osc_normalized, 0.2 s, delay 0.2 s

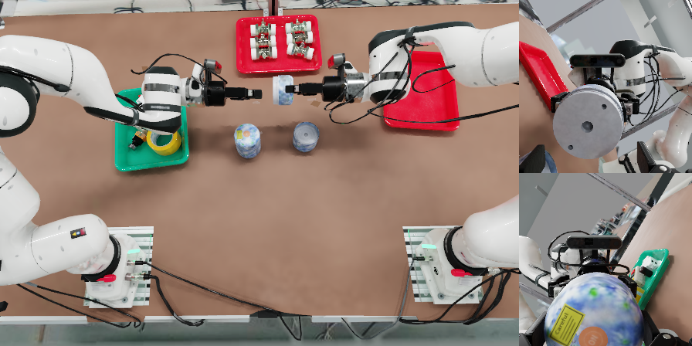R 467 -27 230, 4 100 -3, 50 -5 -86, 87. L 454 41 228, -4 -100 -2, -49 0 87, 89. Camera -62 34 1051, 31 2 -95, -2 -100 -3

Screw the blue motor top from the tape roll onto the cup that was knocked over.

[-0.037, -0.102, -0.090, -0.351, -0.318, 0.163, -0.05, 0.004, -0.156, -0.214, 0.019, -0.382, -0.325, -1.00]
